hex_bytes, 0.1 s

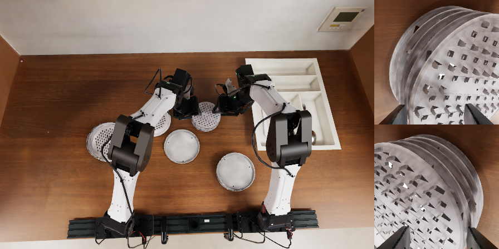R 145 871 389, -52 85 -5, 85 52 3, 41. L 50 875 380, 51 86 0, 86 -51 6, 41. Camera 931, 2 93 36, 100 -2 0

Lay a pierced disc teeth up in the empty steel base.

7FF7E180F8008008008F08028278098008008008EA
